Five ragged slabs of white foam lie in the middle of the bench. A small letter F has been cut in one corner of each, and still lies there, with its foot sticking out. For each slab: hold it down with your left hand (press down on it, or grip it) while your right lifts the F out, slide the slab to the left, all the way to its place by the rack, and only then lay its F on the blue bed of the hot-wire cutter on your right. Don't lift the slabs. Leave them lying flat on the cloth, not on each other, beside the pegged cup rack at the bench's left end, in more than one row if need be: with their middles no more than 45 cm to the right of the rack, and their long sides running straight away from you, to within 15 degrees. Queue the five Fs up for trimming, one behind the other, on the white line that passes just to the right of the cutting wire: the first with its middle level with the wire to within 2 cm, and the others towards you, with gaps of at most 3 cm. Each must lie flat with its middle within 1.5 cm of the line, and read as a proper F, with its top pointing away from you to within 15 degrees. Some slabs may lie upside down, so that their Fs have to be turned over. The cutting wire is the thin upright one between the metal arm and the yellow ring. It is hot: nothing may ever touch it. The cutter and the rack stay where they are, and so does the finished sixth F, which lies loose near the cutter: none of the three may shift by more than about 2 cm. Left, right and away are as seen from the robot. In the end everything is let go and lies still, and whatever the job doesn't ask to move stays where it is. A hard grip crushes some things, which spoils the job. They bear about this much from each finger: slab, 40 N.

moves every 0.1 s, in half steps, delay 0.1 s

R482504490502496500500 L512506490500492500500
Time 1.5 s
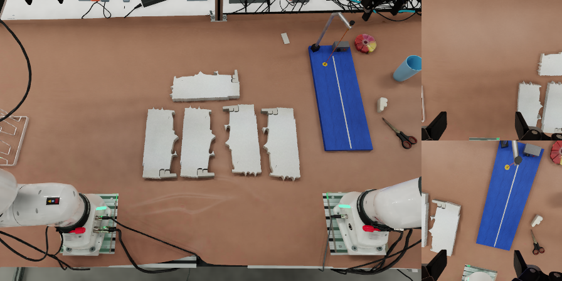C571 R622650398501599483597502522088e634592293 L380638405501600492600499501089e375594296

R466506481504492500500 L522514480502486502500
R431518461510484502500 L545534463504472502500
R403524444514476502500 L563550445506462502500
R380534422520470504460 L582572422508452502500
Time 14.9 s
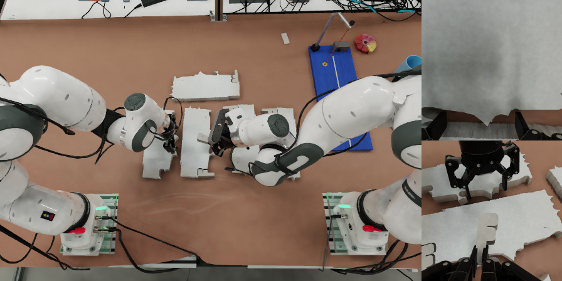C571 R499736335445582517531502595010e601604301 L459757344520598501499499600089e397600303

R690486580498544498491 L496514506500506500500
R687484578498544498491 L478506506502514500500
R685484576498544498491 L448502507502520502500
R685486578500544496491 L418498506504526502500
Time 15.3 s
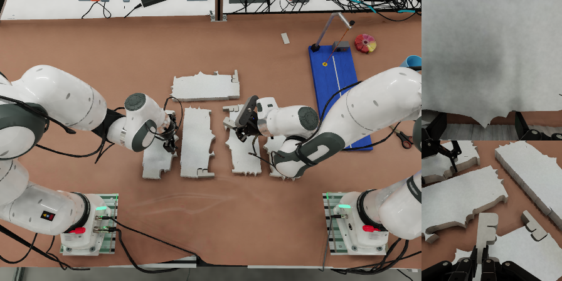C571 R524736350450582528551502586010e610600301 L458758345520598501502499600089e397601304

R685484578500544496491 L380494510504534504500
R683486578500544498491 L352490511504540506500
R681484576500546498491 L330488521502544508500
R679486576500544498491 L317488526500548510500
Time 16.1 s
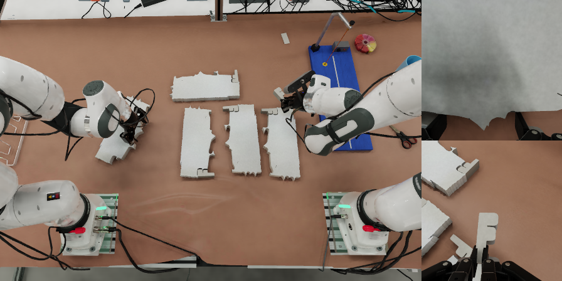C571 R575736380470582548582497556010e623596302 L415759353513599496539499592089e380597303

R667488573500544502491 L342512587500550508500
R662486579500544502491 L352518599500548506500
R660488585498544504491 L364522613502546504500
R658492587498542504491 L370530621500544502500
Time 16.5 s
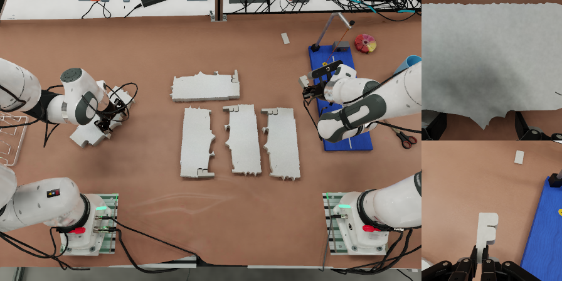C571 R600735393482582555593495537010e629597304 L390758365505600497560500580089e373598304

R658504589496542506491 L377534632500544502500
R656514591494540506491 L381534640500544500500
R640530583494536508491 L393532652500524500500
R625542574494532508491 L403530660500506500500
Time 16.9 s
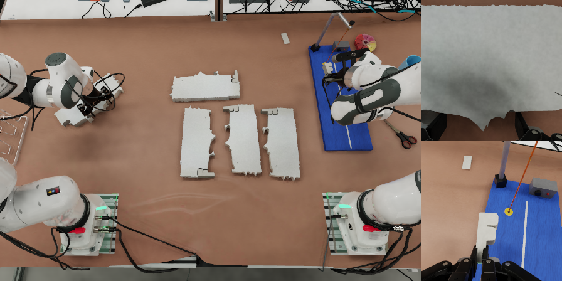C571 R625733407494581559599496517010e635598307 L370759383500600499574500567089e366602312

R593556558494524508491 L407526666498486502500
R569564545494520508491 L409526668498474502500
R537560527496512506491 L403526666498466500500
R516552514496506506491 L399528664496460498500
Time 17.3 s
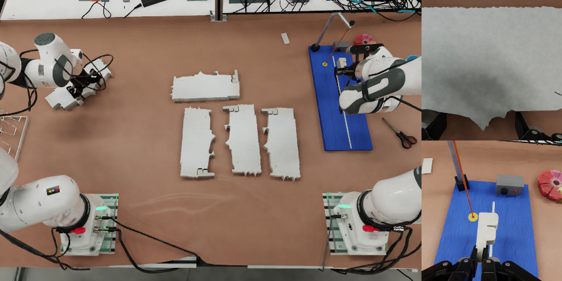C571 R640739416500581558600498504010e640603316 L354759406498600501569501572089e360611321

R504534506498504504491 L391530656496452496500
R500518500 L387530652496446494500
R500504500 L379530646498440492500
L375530640498436492500
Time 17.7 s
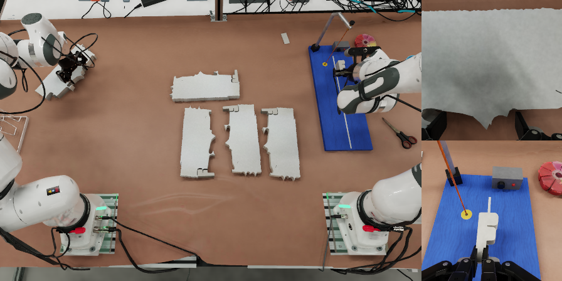C571 R641745417500582557600498503010e640607321 L336758426496600500550502586089e355623331

L384530620500440490500
R500498496 L392530602500444490500
R500498496 L418528580502456490500
R500498496 L437526563502466490500
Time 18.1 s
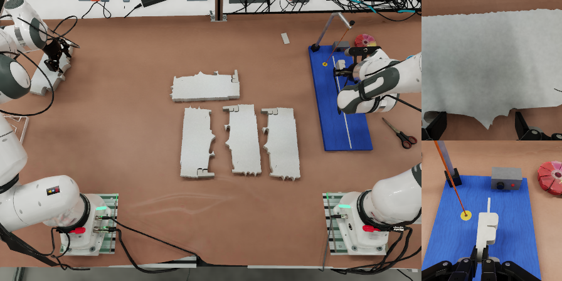C571 R641745417500582557600499502010e640607321 L317757441495600499522502598089e351637338

R500498496 L467526543502480490500
R500498496 L487526528502488488500
R498498496 L504526516502494488500
R498498496 L508526510500496488500
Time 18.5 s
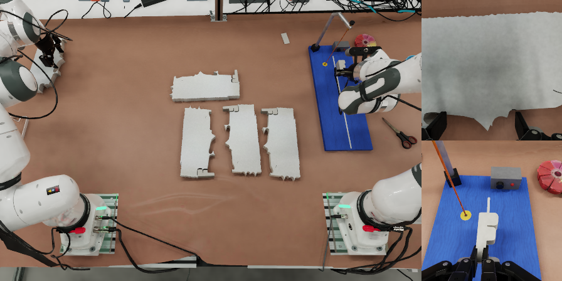C571 R641745417499582557600500502010e641607321 L310757447495600500511501599089e349646341

R500498496 L510526506500498490500
R500498496 L510526504500498490500
R500498496 L506524506500500492500
R500498496 L504520504500502494500
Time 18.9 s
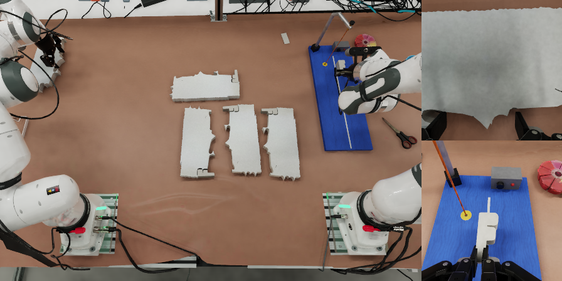C571 R641745417499582557600500502010e641607321 L311758447498600500509501600089e348648341

R500498496 L500510504
R500498496 L498498504
R500498496 L500488502
R500498496 L502486500
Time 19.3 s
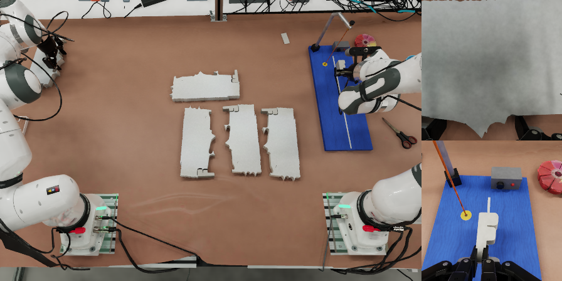C571 R641745417499582557600500502010e641607321 L310762448500600500510500600089e348652342

R500500496 L504490498
R500500496 L504494494
L506496494
L504496494
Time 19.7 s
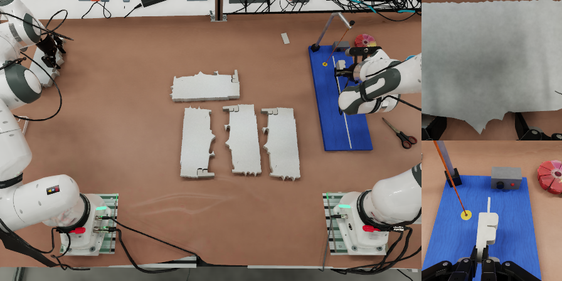C571 R641744417499582557600500502010e641607321 L310761449500600500510500599089e348652342

L504496494
L502496492
L502498492
L500498492
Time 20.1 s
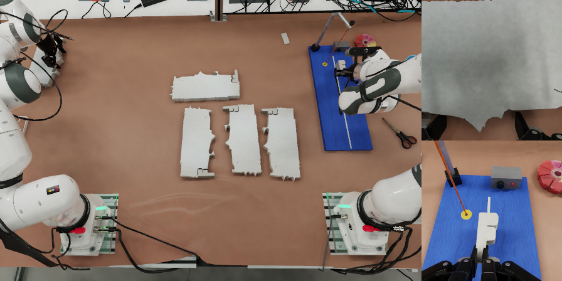C571 R641744417499582557600500502010e641607321 L311761449500600500511500599089e348651342

L500500494
hold
hold
hold
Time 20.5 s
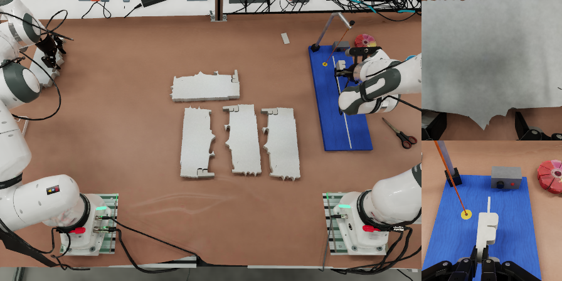C571 R641744417499582557600500502010e641607321 L311760447500600499511501599089e348650342

L498502504
L498502504
L498502506
R500500524 L510482504
R499500548 L520464504
R499508572 L530438503
R498518590 L534418499
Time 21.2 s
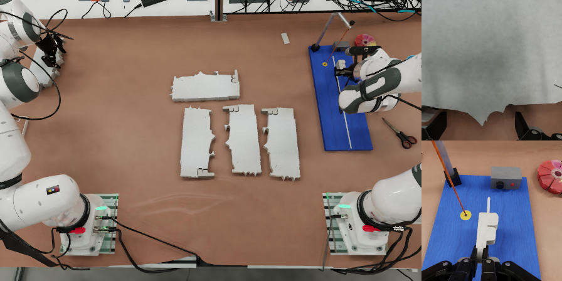C571 R642744418500583556600499502010e641607321 L312758448501600500511500599089e348648341

R494536580 L546416483
R493554566 L559424467500496502500
R491562544 L587438442
R491562532 L612450424502494502500
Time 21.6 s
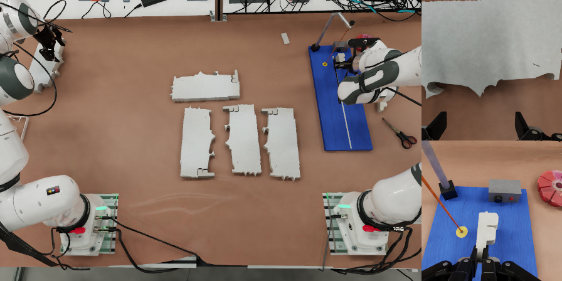C571 R642745426500583556600499502010e641609324 L318747448500600502512498599089e351638338

R491548526 L640462405504494502500
R491532526506498502491 L658472389506492500500
R492520524506498502491 L666480379506492500500
R492516524506498502491 L666486375508492498500
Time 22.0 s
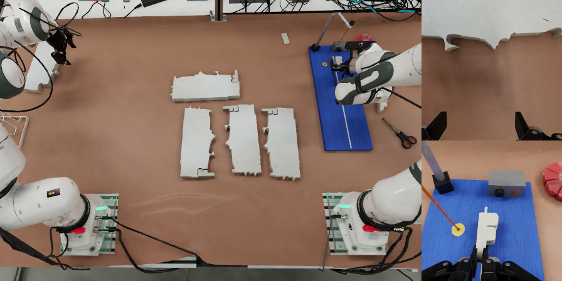C571 R642750427500584555600499502010e641613327 L338742439500600505512495599089e359622331

R492516522506500502491 L662488379508492498500
R492516522506500502491 L660490383510492496500
R494516518506500502522 L658488389510492494500
R496514516506500502522 L656488393510492494500
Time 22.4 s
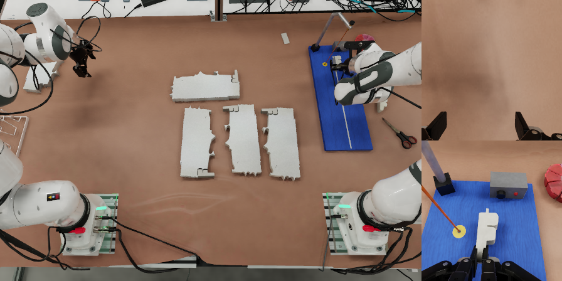C571 R642751428500583555600499502010e641614328 L364742423502600509511491599089e368608320

R496506514504500502522 L656488397508492492500
R498500512504500502513 L656486399508492490500
R498458500 L656486403508492488500
R500418486 L654484407508492488500
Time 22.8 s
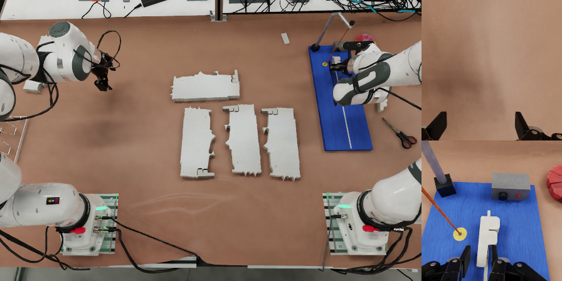C571 R641751429499582557600499503032e641614329 L389742407506599512510487599089e376601310

R485412468494496500500 L654484407506492486500
R469416445486490498500 L656484409504492486500
R436436409472482495500 L658484411502492484500
R410450384464474493500 L658484413500492484500
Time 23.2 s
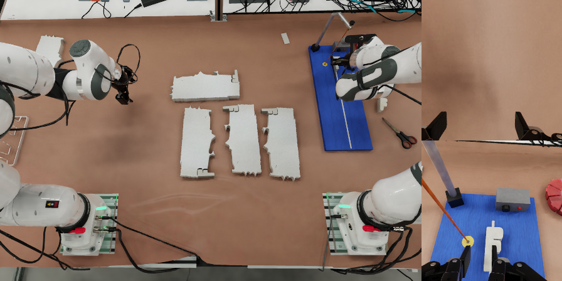C571 R638742429498583556600499506032e641609323 L414742392513598514508485598089e382597303

R387464360458466491500 L660484415498492482500
R377470348456460487500 L660484417498492482500
R375478342458454485500 L662486419496494480500
R377484342462452485500 L664486419494494480500
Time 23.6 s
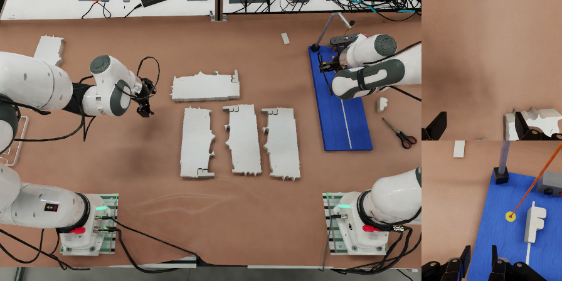C571 R619738414492592538598499522032e638600312 L438742377521597513506486599089e387596299

R379488344466452485500 L666486419490494480500
R379492346468454487500 L670488421488494480500
R379492348472454487500 L674496421486494480500
R377492350476452490500 L682504426484494480500
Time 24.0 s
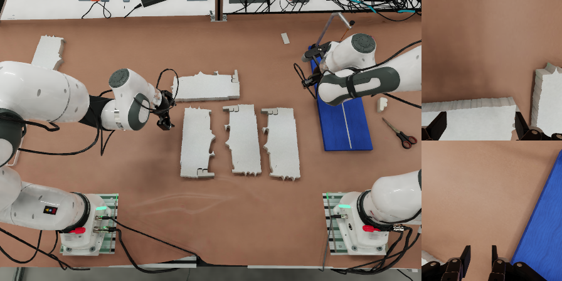C571 R597738394491598520589499545032e634596303 L460740362529595509505489599089e392596296

R373490351480452492500 L671522435482494480500
R373490351484452492500 L661536447482494482500
R375490354488452494500 L633552465484492484500
R377490354490452494500 L610562478486492486500
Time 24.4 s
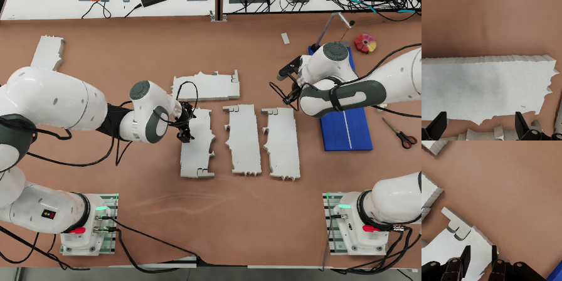C571 R575738375490599509576502565032e628594298 L481742348536593503506495600089e397598299

R379490356494454496500 L580564496488492490500
R381490358496454498500 L558562507490492492500
R383490360500454502500 L542552515494492494500
R383492362502454504500 L534542519496494494500
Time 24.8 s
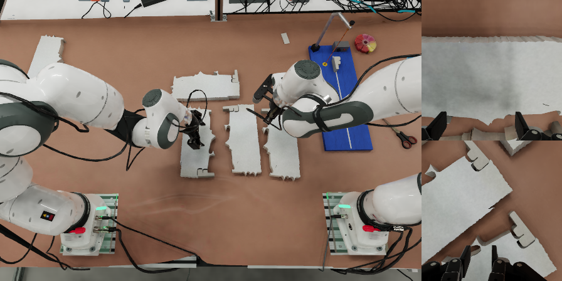C571 R553737356489599504558503581032e623594294 L489750345538592499505499600089e402605308

R381494364504452508500 L530532519498496494500
R377496368506452514500 L530526517498496496500
R373502369508452518500 L530524517498496496500
R371506371508452522500 L528524517
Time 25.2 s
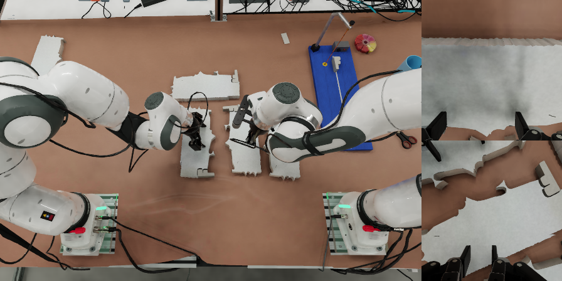C571 R532735336483598503538503592032e618594291 L489754345539592499504499600089e403608312

R368516373508452524500 L528520517
R365524371505454528500 L526518517
R374538385503460528500 L526516517
R386550402503466528500 L526516517
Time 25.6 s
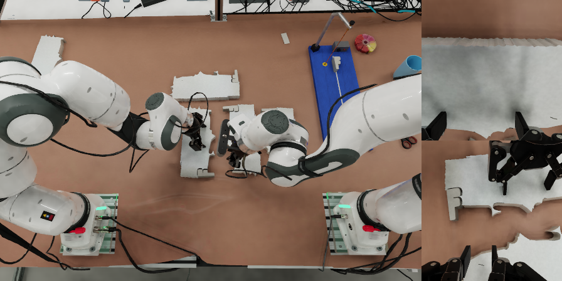C571 R512735317469595503513501599032e612596293 L490755345539592499503500600089e404609313

R409564426502474522500 L526516517
R429574445502480516500 L526516517
R455566469502488508500 L524516514
R472556487502494504500 L518516510
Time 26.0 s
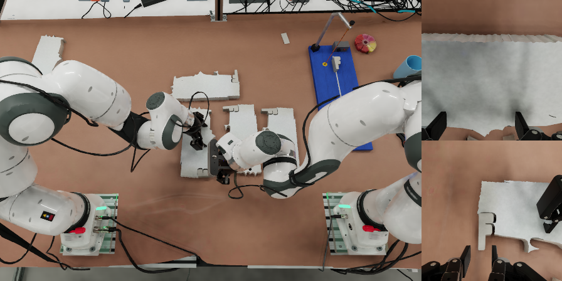C571 R499743304458591499499501600032e600603297 L491755346540592499503500600089e404609313

R486532500 L508516506
R494514504 L502516502
R498502504 L498516502
R498498504 L498516502
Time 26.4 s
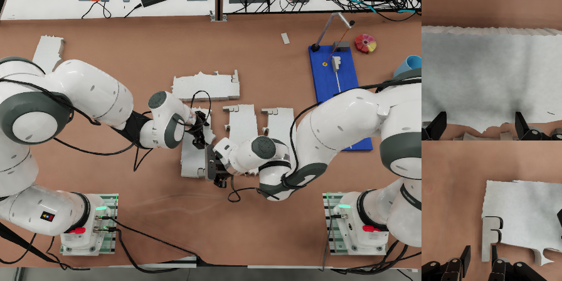C571 R497749303457590498498501600032e594607298 L493755347541591499502500600089e405610314

L498516502
L498516502
L498516502
L498516502
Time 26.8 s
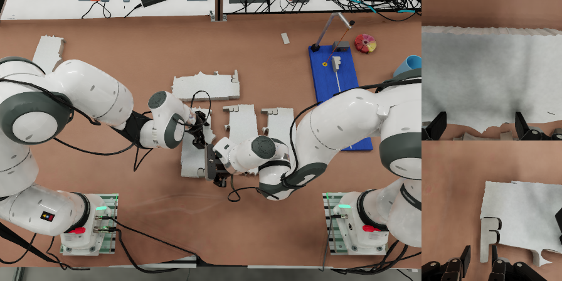C571 R496749304456590499497500600032e594607297 L493755347541591499502500600089e405610314

L498516502
L498516502
L498516502
L498516502
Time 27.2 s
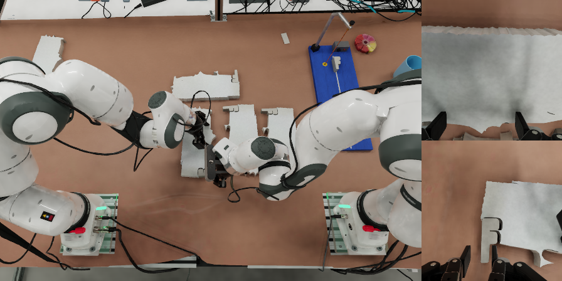C571 R496749303456590499497500600032e593607297 L493755347541591499502500600089e405610314

L498516502
R506516504500496500500 L500516500
R508532506500494500500 L500516498
R506548506 L500516498
R504560504 L500516498
R500552498 L500516498
